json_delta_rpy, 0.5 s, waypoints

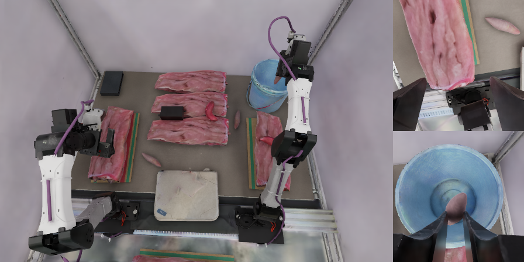R 575 -392 269, 81 -14 -57, -15 -99 4, 21. L 192 327 231, 49 -8 -87, -16 -99 0, 91. Camera -110 -48 968, 47 2 -88, 4 -100 0

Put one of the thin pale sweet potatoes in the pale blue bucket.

{"right": {"position": {"x": 51.9, "y": 1.1, "z": -138.4}, "rotation": {"roll": 3.8, "pitch": 7.6, "yaw": 0.9}, "grip": 0.00}, "left": {"position": {"x": -0.1, "y": 0.1, "z": -0.1}, "rotation": {"roll": 0.0, "pitch": 0.1, "yaw": 0.0}}}
